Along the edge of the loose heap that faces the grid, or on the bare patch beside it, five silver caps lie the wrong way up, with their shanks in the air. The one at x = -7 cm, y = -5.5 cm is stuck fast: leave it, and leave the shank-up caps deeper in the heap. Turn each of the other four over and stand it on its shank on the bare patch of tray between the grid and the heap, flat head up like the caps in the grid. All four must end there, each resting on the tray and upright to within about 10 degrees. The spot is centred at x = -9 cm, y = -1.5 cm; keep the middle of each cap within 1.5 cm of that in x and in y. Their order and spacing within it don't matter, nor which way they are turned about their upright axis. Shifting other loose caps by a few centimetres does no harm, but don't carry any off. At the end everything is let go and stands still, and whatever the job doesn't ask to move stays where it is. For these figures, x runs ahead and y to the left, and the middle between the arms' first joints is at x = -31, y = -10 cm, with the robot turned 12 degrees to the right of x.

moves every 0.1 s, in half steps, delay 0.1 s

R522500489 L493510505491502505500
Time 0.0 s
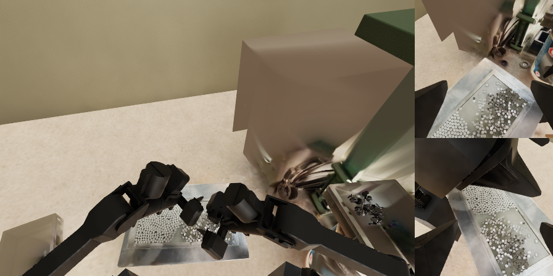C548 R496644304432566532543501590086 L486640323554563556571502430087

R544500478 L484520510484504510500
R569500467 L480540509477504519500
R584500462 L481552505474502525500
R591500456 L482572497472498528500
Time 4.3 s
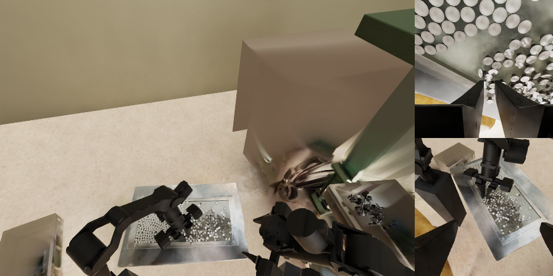C548 R525643290432566532543501590086 L477710307527592473574498568011

L500502500500500502495
L500500500500500502495
L500500500500500500496
hold
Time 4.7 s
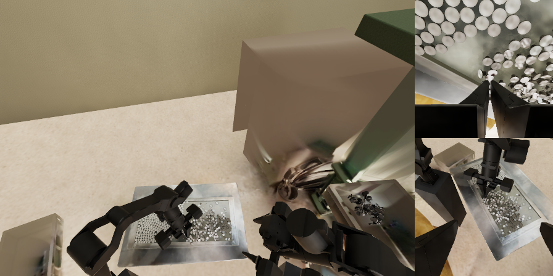C548 R525643290432566532543501590086 L477710307527593473574499568001

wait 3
L500496500500500500509
L500492500
L500486500
L500482502
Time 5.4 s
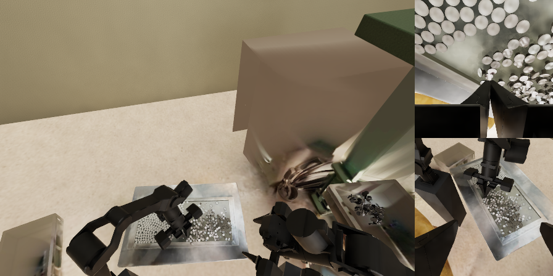C548 R525643290432566532543501590086 L477709307527593473574498568000

L500490500
hold
hold
hold
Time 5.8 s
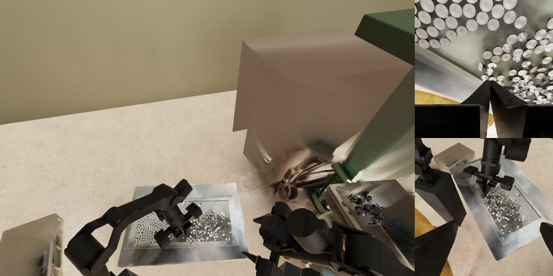C548 R525643290432566532543501590086 L477707307527593473574499568000

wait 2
L500500500500500500514
L500500500502500502512
L502504500
L504506501
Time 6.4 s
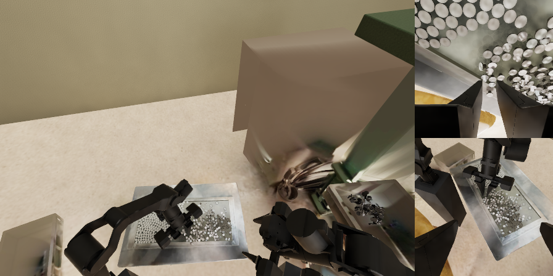C548 R525643290432566532543501590086 L477707307526593473574499567012

L502512498
L500514498
L500512500
L502510500
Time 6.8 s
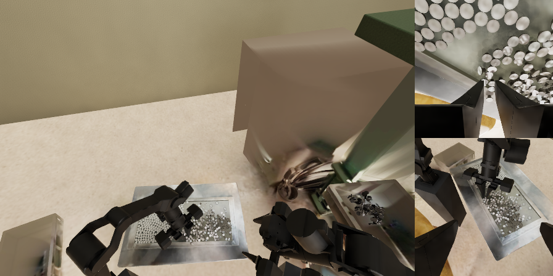C548 R525643290432566532543501590086 L477709307526593474574499568011

L500506500
hold
L500500500500498500495
L500500500498500500495
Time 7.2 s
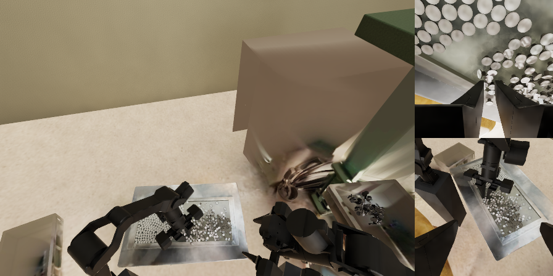C548 R525643290432566532543501590086 L477710307526593474574499568008

L500500500500500500495
hold
hold
hold
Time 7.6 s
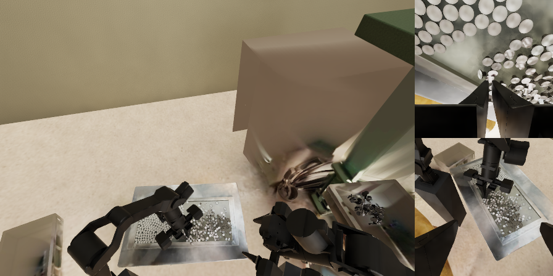C548 R525643290432566532543501590086 L477711307526593474574499568002

hold
L500496500500500500509
L500492500
L500486500
L500484500
L502488502
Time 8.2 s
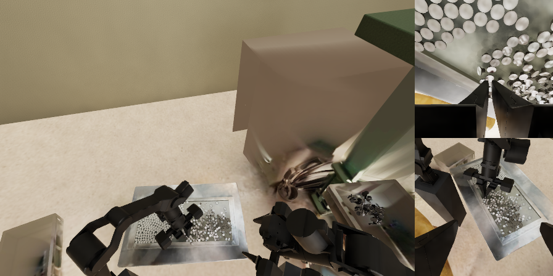C548 R525643290432566532543501590086 L477709307526593474573499568002

L502496502
hold
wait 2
L500498500507516507500
L500494502516530514500
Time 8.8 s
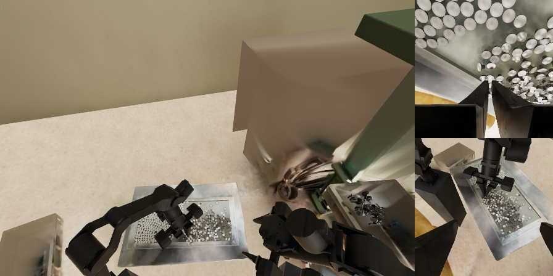C548 R525643290432566532543501590086 L477708307525593474574499567003

L501494510528548518500
L500494514533558521500
L499492524544570518500
L497492532550574517500
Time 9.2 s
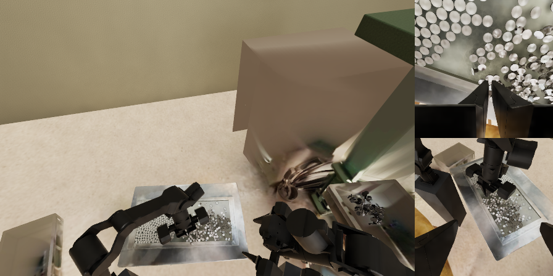C548 R525643290432566532543501590086 L477707309506599487593499537003

L498494544557576510500
L499494550560578505500
L496496558561574495500
L497496560562570489500
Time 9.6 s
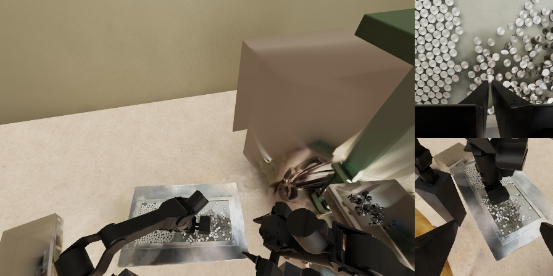C548 R525643290432566532543501590086 L477706316503598519599499490003

L498498558557560482500
L500498555556552476500
L500502544550532473500
L501500538546516472500
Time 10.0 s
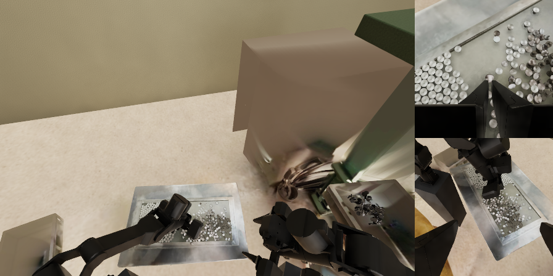C548 R525643290432566532543501590086 L476706329533578552584500446003

L498502526540504473500
L497506520536502477500
L501506508529500480500
L499504506522500485500
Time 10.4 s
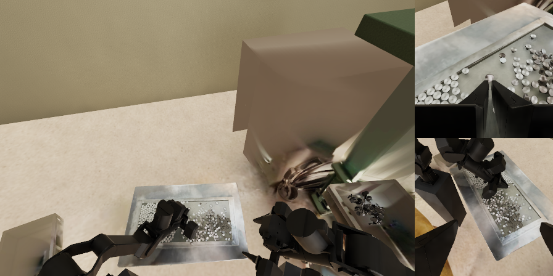C548 R525643290432566532543501590086 L476707334548554569582500443003

L500510500511500492500
L498518500
L500514500
L500510500
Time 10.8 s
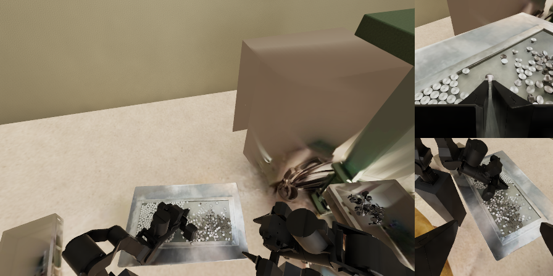C548 R525643290432566532543501590086 L476709335551546573582500443003

L500504500500500500514
L500502500500500500512
hold
hold
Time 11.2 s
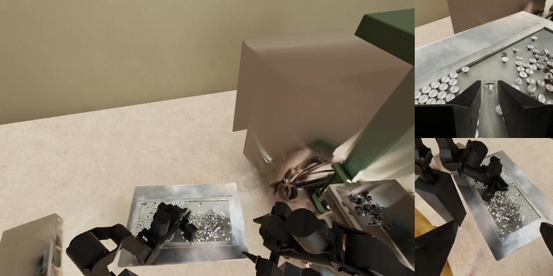C548 R525643290432566532543501590086 L476710335551546573582500443017

hold
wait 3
L500496500
L500492500
L500492500484500512500
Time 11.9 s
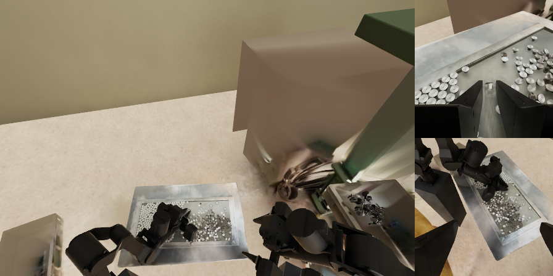C548 R525643290432566532543501590086 L476710335551546573582500443014

L500492502466500523500
L502496502444500538500
L504494503435500545500
L505494505426500550500
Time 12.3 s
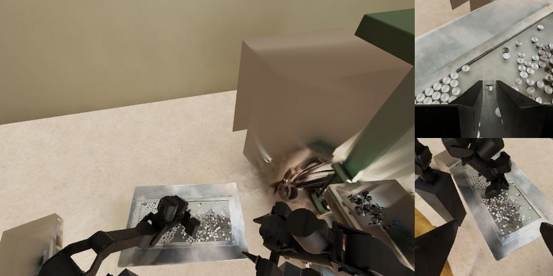C548 R525643290432566532543501590086 L476709335542568560582500443014

L503502505422500553500
L503504507424500552500
L501508504428502550500
L504508503442500540500
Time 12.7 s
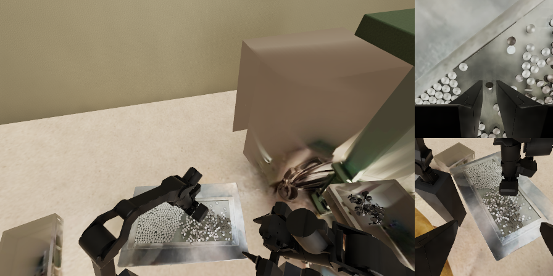C548 R525643290432566532543501590086 L477709336506599509582500443014

L502506502453500532500
L500504500473500516500
L498500500491500507500
hold
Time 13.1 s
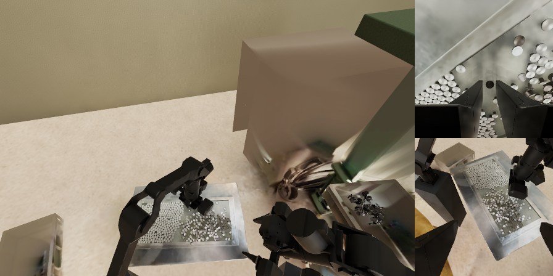C548 R525643290432566532543501590086 L477710336487597481582499442014

hold
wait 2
L502500500500496500500
L500502500500492500500
L500506498
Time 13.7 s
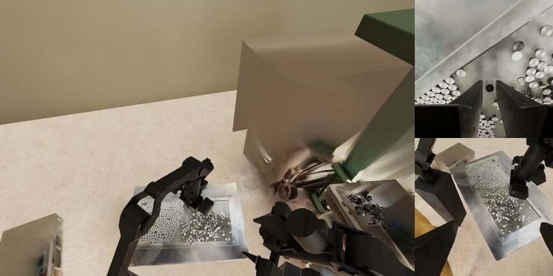C548 R525643290432566532543501590086 L478710337488598482582500443014

L500508498
L500506500
L500504500
hold
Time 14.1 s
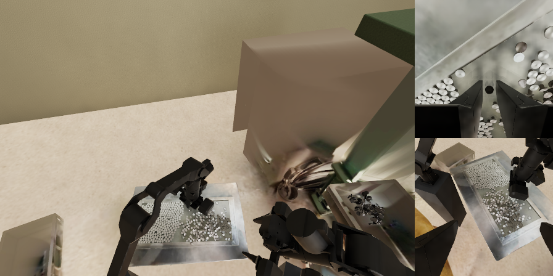C548 R525643290432566532543501590086 L477711336488598481584500445014

hold
L500500500500500500495
L500500500500500500495
L500500502500500500495
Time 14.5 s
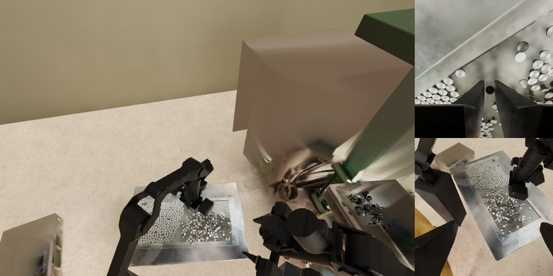C548 R525643290432566532543501590086 L477711336488597481584500445009

L500500500500500500495
L500500500500500500495
L500500500500500500495
L500500500500500500495
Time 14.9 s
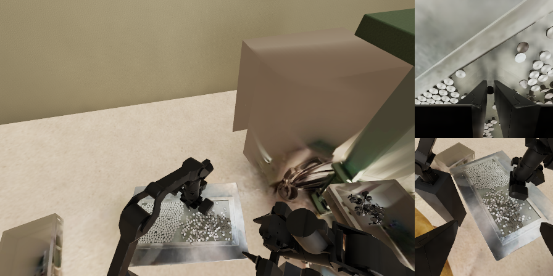C548 R525643290432566532543501590086 L477711337488598481584500445005

L500500500500500500495
L500494500500500500509
L500490500
L501482496516510488500
L495478489529520480500
L490476472548530464500
L479474449553534455500
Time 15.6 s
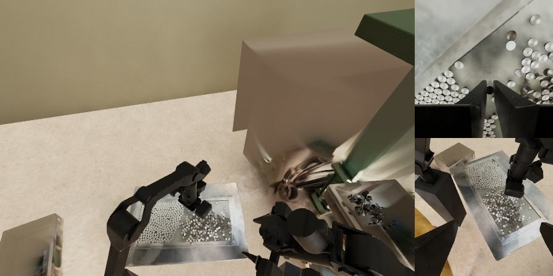C548 R525643290432566532543501590086 L477708335494599491580499440006

L472482429558534446500
L468486415559532440500
L469502421553522439500
L473510434549514440500
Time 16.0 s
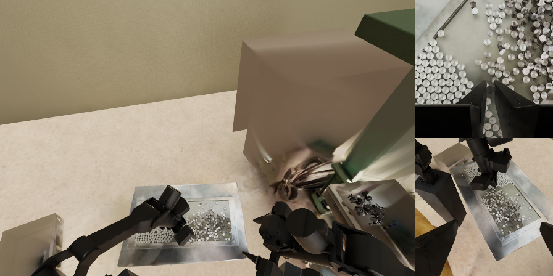C548 R525643290432566532543501590086 L471704321531591526564500423006

L486514460540506449500
L493516477530504460500
L499506494517502478500
L498500500505500493500
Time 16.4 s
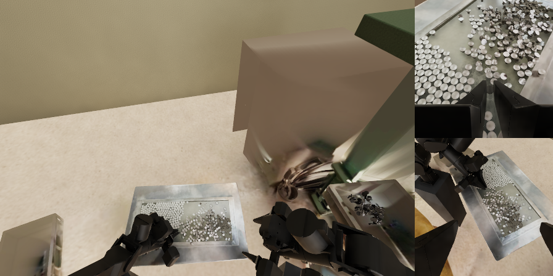C548 R525643290432566532543501590086 L468707312563562546558501419006

hold
hold
hold
hold
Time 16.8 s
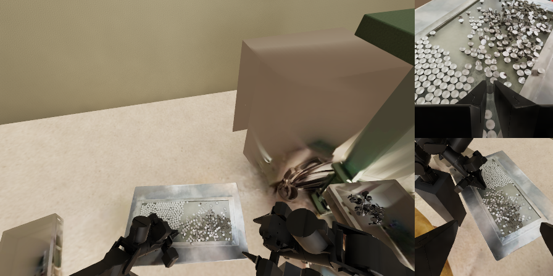C548 R525643290432566532543501590086 L467708312564561546559500419006

L501506504
L503514507502500500500
L501514504
L500510500
L498506498
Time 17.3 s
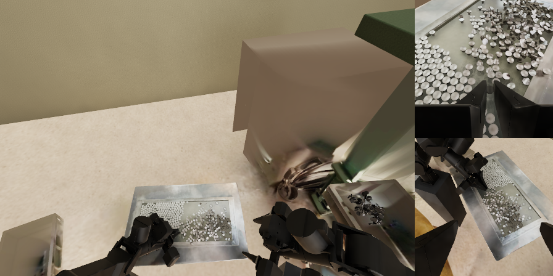C548 R525643290432566532543501590086 L468709313564561547559501419006

L500504500
L500502500500500500514
L500502500500500500506
hold
